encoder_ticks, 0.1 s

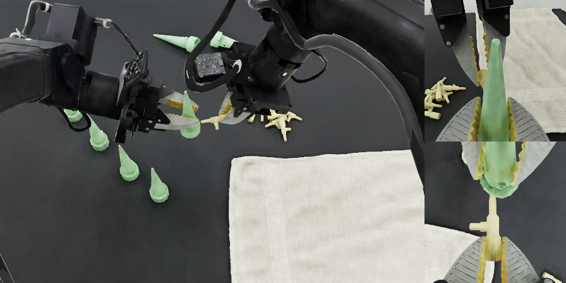R joints 25 114 94 -64 -28 -74, 335 -25 155, -10 47 -88, 99 17 -2, 8. L joints -9 111 69 -32 71 73, 331 31 167, -10 -94 -32, -99 11 1, 17. Camera -15 1 716, 48 0 -88, -4 -100 -2
2335,3343,3123,1314,1728,1207,8,1944,3309,2832,1680,2852,2875,17

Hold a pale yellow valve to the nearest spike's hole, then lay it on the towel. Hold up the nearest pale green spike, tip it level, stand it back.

2339,3338,3125,1321,1746,1228,0,1944,3309,2832,1680,2852,2875,0
